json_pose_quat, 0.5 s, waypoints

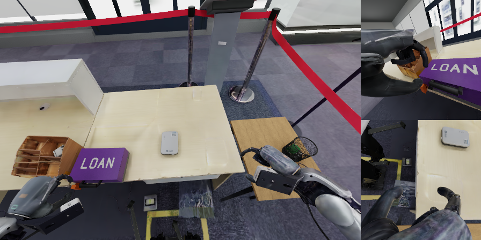R 359 -247 171, 12 58 -80, 98 4 17, 60, tips 73 75 133, 63 152 132, 38 110 68, 21 117 74, -1 120 70. L 318 374 130, 35 -9 -93, -93 -8 -35, 31, tips 54 -102 134, 42 -144 136, 17 -116 74, -1 -125 83, -22 -128 77. Camera 227 -33 638, 58 1 -82, -3 -100 -3
{"right": {"position": [0.359, -0.247, 0.171], "rotation": [0.161, -0.638, -0.704, -0.268], "gripper": 0.060, "thumb": [0.073, 0.075, 0.133], "index": [0.063, 0.152, 0.132], "middle": [0.038, 0.110, 0.068], "ring": [0.021, 0.117, 0.074], "little": [-0.001, 0.120, 0.070]}, "left": {"position": [0.318, 0.374, 0.130], "rotation": [0.090, -0.717, 0.672, -0.163], "gripper": 0.031, "thumb": [0.054, -0.102, 0.134], "index": [0.042, -0.144, 0.136], "middle": [0.017, -0.116, 0.074], "ring": [-0.001, -0.125, 0.083], "little": [-0.022, -0.128, 0.077]}}

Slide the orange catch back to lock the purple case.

{"right": {"position": [0.358, -0.247, 0.172], "rotation": [0.161, -0.639, -0.703, -0.268], "gripper": 0.064, "index": [0.062, 0.151, 0.132]}, "left": {"position": [0.299, 0.424, 0.090], "rotation": [0.054, -0.757, 0.618, -0.208], "gripper": 0.036}}
